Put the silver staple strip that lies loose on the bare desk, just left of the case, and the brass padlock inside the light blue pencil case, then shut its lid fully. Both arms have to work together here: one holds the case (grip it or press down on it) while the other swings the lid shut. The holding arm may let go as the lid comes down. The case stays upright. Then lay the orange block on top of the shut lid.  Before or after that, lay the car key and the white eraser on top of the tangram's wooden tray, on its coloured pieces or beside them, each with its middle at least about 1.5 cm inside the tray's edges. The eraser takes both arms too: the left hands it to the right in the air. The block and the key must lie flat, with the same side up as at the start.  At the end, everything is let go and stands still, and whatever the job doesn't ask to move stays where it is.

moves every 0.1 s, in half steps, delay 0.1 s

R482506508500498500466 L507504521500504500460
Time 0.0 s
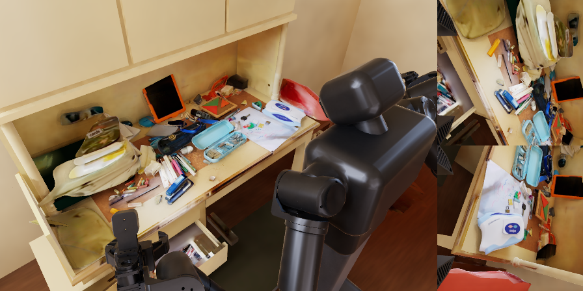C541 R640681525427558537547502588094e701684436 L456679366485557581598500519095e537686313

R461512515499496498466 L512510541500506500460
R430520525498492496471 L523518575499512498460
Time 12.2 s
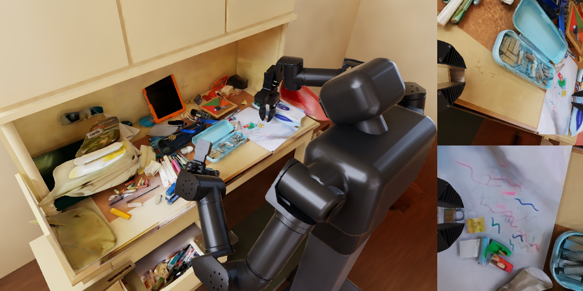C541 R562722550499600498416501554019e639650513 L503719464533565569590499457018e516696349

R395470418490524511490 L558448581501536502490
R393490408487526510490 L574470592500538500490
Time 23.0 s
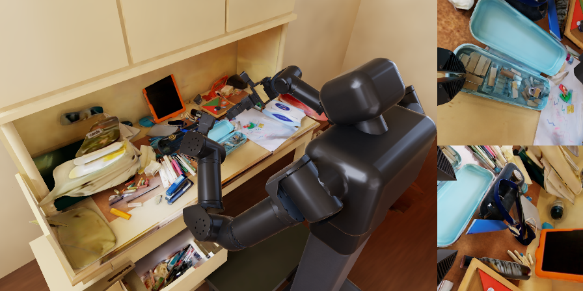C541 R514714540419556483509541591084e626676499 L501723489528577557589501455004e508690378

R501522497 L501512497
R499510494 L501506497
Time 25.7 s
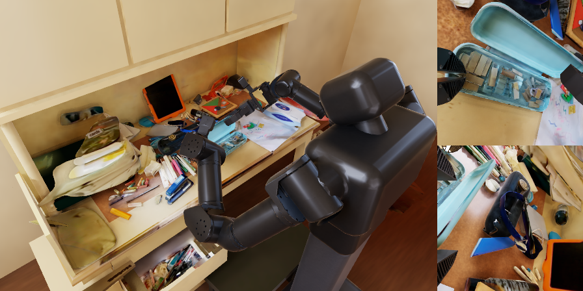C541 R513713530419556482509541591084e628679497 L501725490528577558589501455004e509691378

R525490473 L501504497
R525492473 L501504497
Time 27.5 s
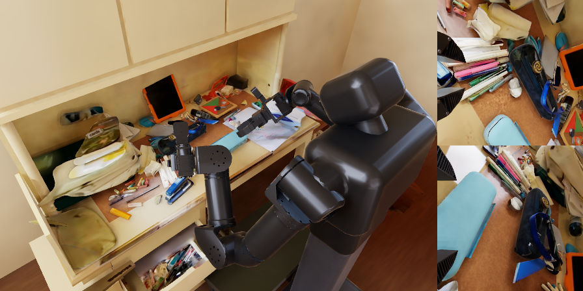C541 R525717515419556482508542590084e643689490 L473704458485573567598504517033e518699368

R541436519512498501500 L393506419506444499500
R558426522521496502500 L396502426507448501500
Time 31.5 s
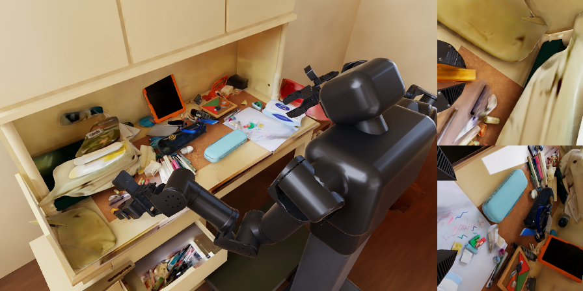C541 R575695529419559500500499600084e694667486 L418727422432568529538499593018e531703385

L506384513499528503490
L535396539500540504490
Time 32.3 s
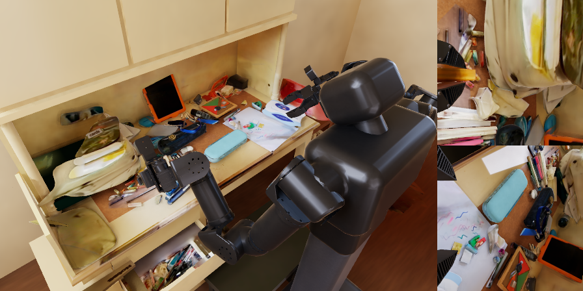C541 R575695529419559500500499600084e694667486 L443705446460567562583498555018e523701377

L599500587499552503490e517506512
L600502591498550501490
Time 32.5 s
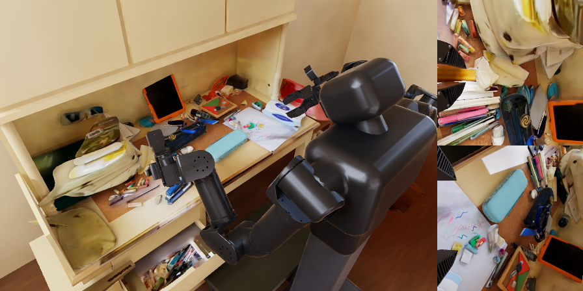C541 R575695529419559500500499600084e694667486 L453705455471567569592499539018e524701377

L598502590500550500490
L598498592501552502490
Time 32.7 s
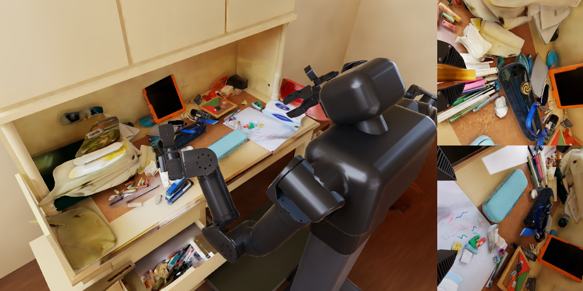C541 R575695529419559500500499600084e694667486 L461705462481567572597499526018e525702378

L598498590501550502490
L598498592500550500490e474480520
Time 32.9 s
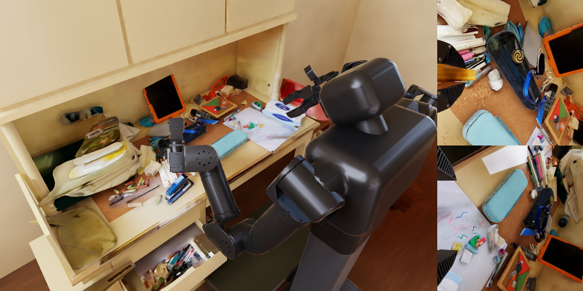C541 R575695529419559500500499600084e694667486 L474705474498567574600500503018e524701380

L598498590500550500490e465474525
L591498586499550503490
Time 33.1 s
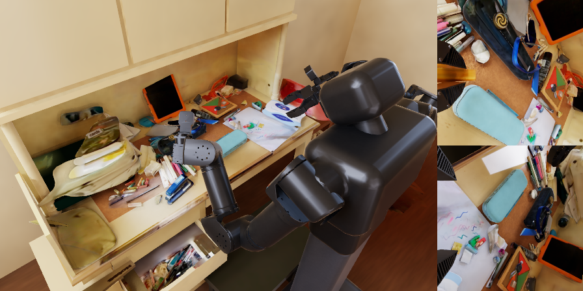C541 R575695529419559500500499600084e694667486 L485705483513566574599499484018e522699383

L595498589499550503490
L596502591499550503490
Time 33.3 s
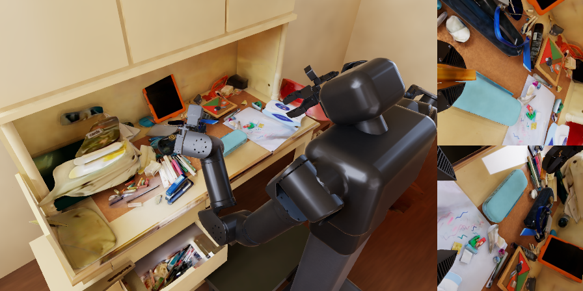C541 R575695529419559500500499600084e694667486 L495706492526567570594499466018e520696387

L598506590501550502490e473454558
L575534569500546500490e472458541
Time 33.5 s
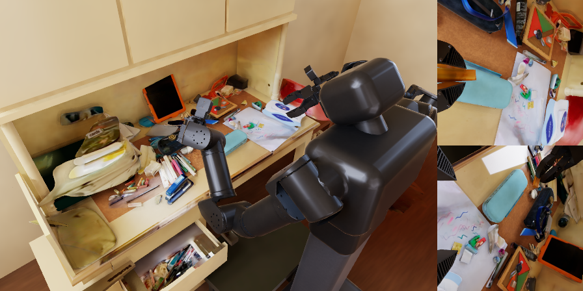C541 R575695529419559500500499600084e694667486 L506706502538566564586499449018e519693393

L546560547497540503490
L519562522496520502490
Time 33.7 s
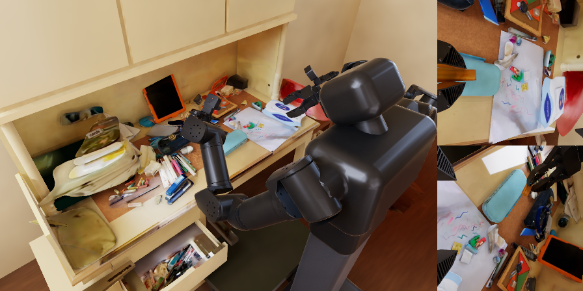C541 R575695529419559500500499600084e694667486 L512708507547566559579500438018e516689397

L508544507500506500490
L498526501e486496489
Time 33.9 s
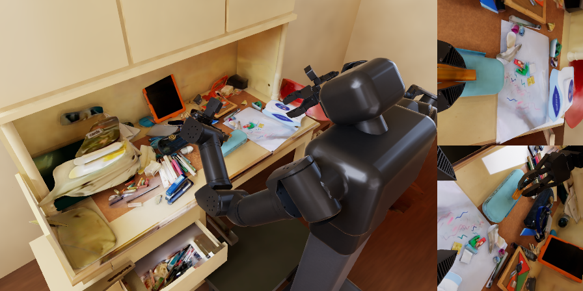C541 R575695529419559500500499600084e694667486 L515716510551567554573500431018e516688399

L499520498e482492489
L495508498
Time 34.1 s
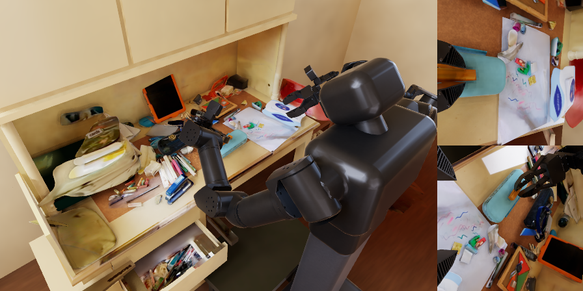C541 R575695529419559500500499600084e694667486 L515718510552566554573499431018e516688398

L498502501
hold
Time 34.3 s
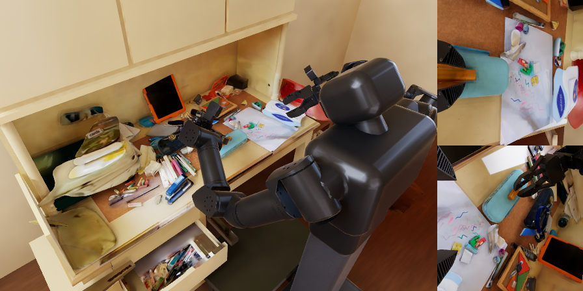C541 R575695529419559500500499600084e694667486 L515719510552567554573499431018e515687398

hold
L498498501501500502520
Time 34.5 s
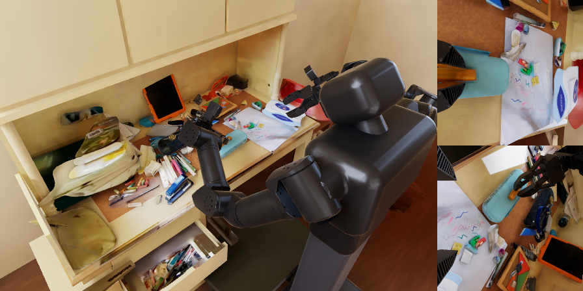C541 R575695529419559500500499600084e694667486 L515719510552567554573499431018e515687398

L498498501501500502520
L498498501500500500516
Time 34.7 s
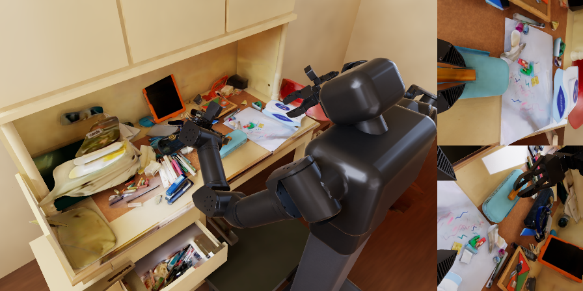C541 R575695529419559500500499600084e694667486 L515719510551567554573500431025e514687398

L497500499498500501507
hold
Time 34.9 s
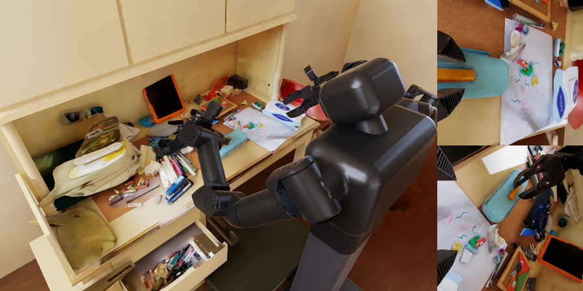C541 R575695529419559500500499600084e694667486 L515719510551567554573500431035e514687398

hold
hold
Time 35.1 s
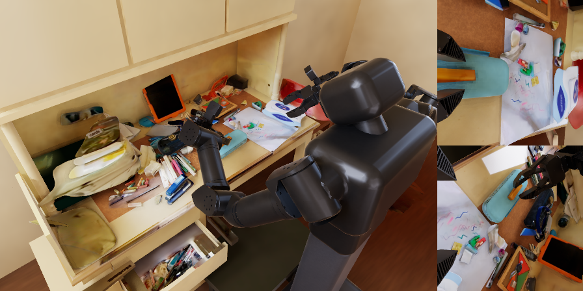C541 R575695529419559500500499600084e694667486 L515719510551567554573500431037e514687398

hold
L497480497
L493460494
L480436480
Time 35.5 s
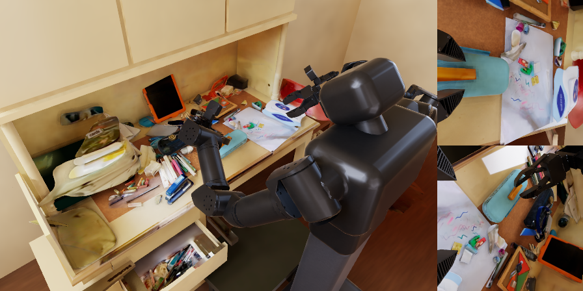C541 R575695529419559500500499600084e694667486 L515717509552567553573499431037e514686398

L466426463
L449430440e454484451
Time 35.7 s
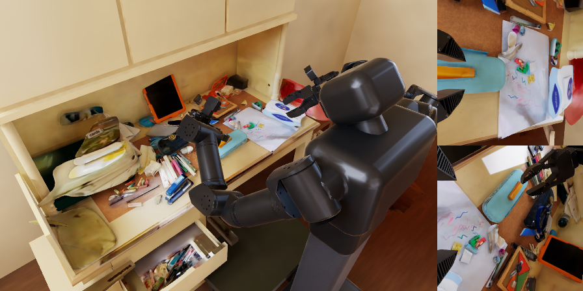C541 R575695529419559500500499600084e694667486 L512711506552568553572499431037e511685396

L442442425e452486436
L443460427
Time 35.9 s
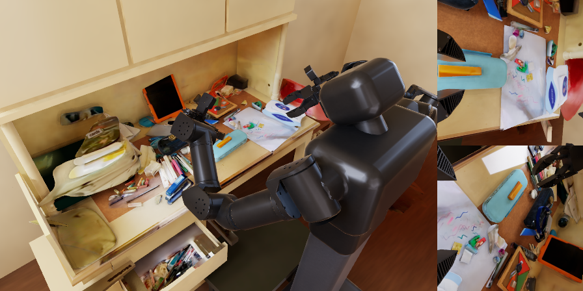C541 R575695529419559500500499600084e694667486 L507704500552567553572499431037e507683391

L456470436
L471482454
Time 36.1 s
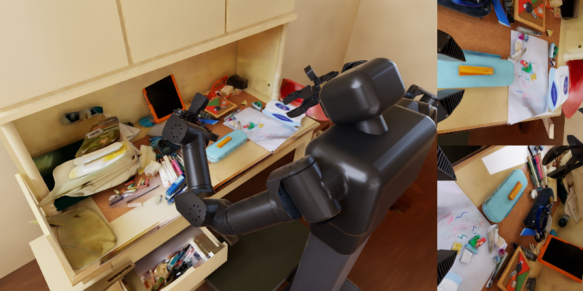C541 R575695529419559500500499600084e694667486 L501700492551567553572500431037e503682386

L481488471
L494494487
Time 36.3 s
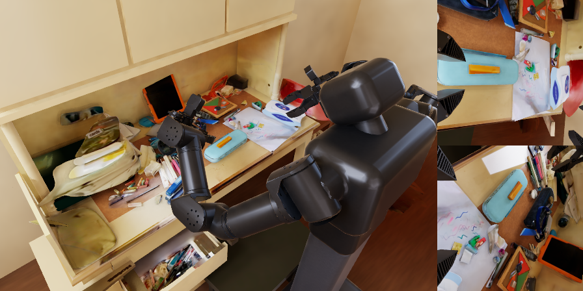C541 R575695529419559500500499600084e694667486 L498698488551568554573500431037e502682383

L498498496e492494488
Le493494490
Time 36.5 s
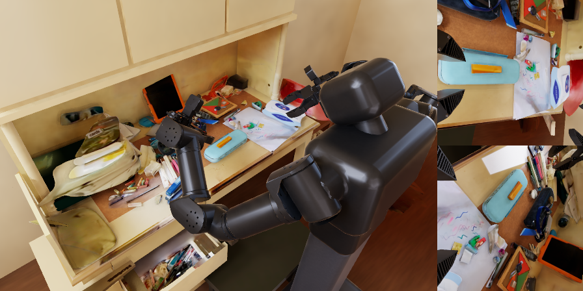C541 R575695529419559500500499600084e694667486 L498698487551567554573499431037e501682381

hold
hold
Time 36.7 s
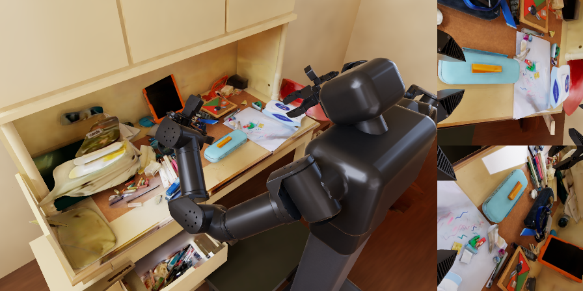C541 R575695529419559500500499600084e694667486 L498698487551567553573499431037e500681381

hold
hold
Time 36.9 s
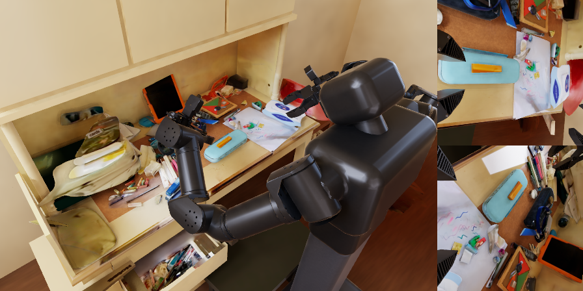C541 R575695529419559500500499600084e694667486 L498698487551567553573499431037e500681381

hold
hold
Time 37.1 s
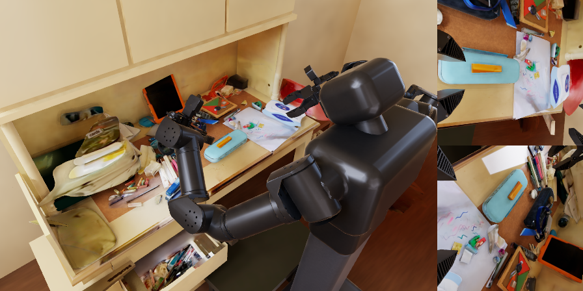C541 R575695529419559500500499600084e694667486 L498698487551567553573499431037e500681381

hold
hold
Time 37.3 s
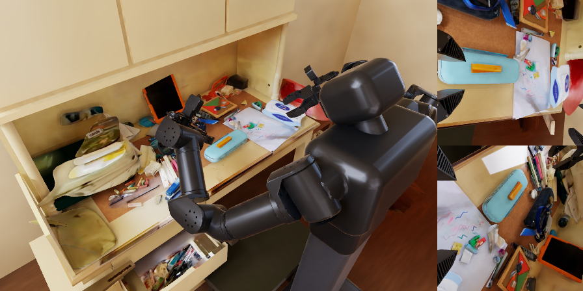C541 R575695529419559500500499600084e694667486 L498698487551567554573499431037e500681381

hold
hold
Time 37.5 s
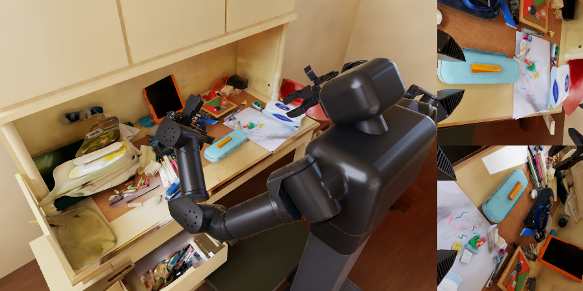C541 R575695529419559500500499600084e694667486 L498698487551567554573499431037e500681381

hold
hold
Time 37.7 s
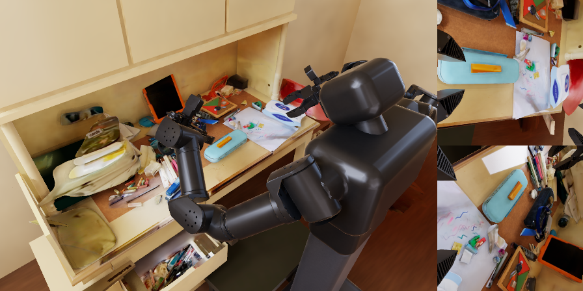C541 R575695529419559500500499600084e694667486 L498698487551567554573499431037e500681381

hold
hold
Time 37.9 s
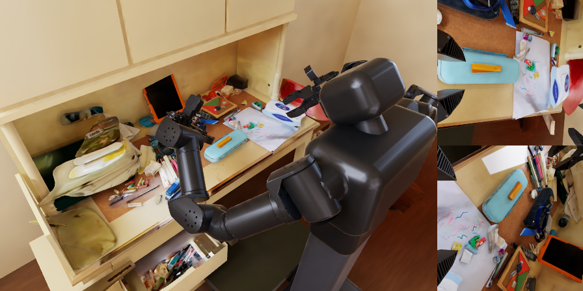C541 R575695529419559500500499600084e694667486 L498698487551567554573499431037e500681381

done
